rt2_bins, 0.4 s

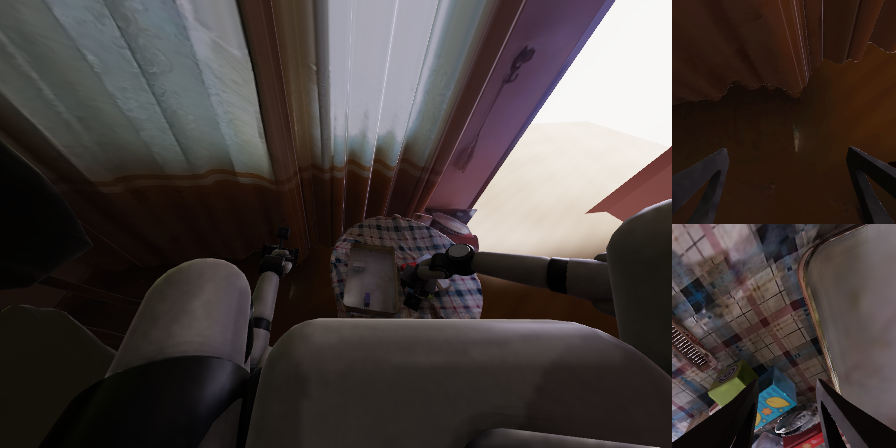R 365 -207 79, 1 1 -100, 50 87 1, 43. L 529 283 78, 71 14 -69, -3 -97 -22, 89. Base. Camera 65 61 722, 70 0 -72, 0 -100 0

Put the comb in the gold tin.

0 105 97 128 128 127 184 132 128 128 128 128 128 128 1 128 128 128
